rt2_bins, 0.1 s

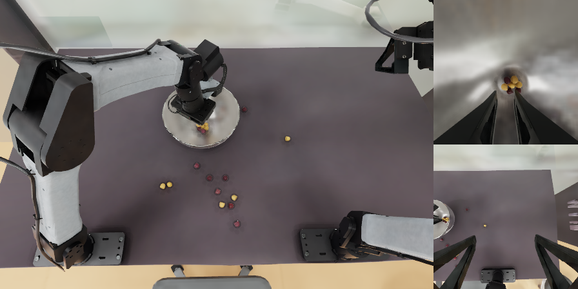R 279 -357 310, 47 0 -88, 0 -100 0, 98. L 338 41 44, 10 -8 -99, -55 -83 1, 29. Camera -33 -2 617, 45 -2 -89, -2 -100 1

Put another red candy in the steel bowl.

0 128 128 128 128 128 128 0 117 123 139 130 129 129 178
